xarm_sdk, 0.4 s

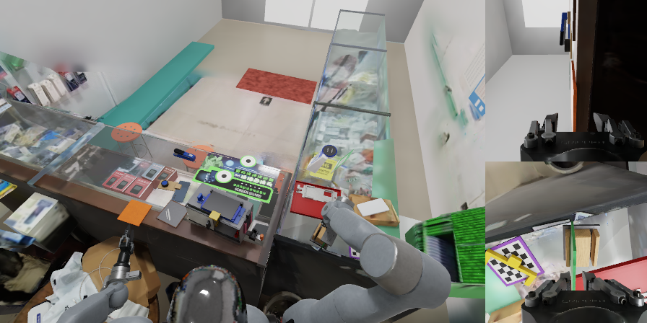R 385 -459 162, 31 -24 -92, 62 78 0, 17. L 525 448 2, 100 1 0, 0 0 -100, 52. Camera -105 -49 1154, 67 -5 -74, -6 -100 1
right.set_servo_cartesian([385.0, -458.8, 161.6, 179.9, 23.1, 141.5])
right.set_gripper_position(146)
left.set_servo_cartesian([524.6, 448.3, 2.0, -90.2, -0.1, -89.5])
left.set_gripper_position(433)

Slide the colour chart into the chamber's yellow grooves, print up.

right.set_servo_cartesian([385.1, -458.8, 161.6, 179.9, 23.1, 141.5])
right.set_gripper_position(150)
left.set_servo_cartesian([543.9, 448.7, 3.8, -89.8, 0.2, -88.8])
left.set_gripper_position(151)
